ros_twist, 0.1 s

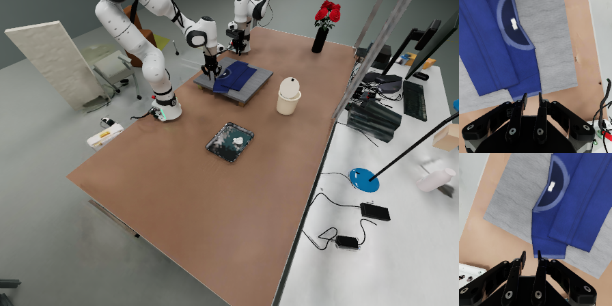R 152 -217 155, -2 2 -100, 90 43 -1, 32. L 133 188 154, -2 -2 -100, -95 30 1, 31. Camera 850 -1146 862, -31 50 -81, 86 51 -2

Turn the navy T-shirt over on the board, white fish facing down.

right_twist: {linear: {x: -0.003, y: -0.003, z: -0.064}, angular: {x: -0.03, y: 0.01, z: 0.18}}
right_gripper: {position: 0.031}
left_twist: {linear: {x: -0.036, y: -0.018, z: -0.063}, angular: {x: 0.05, y: -0.02, z: 0.14}}
left_gripper: {position: 0.031}
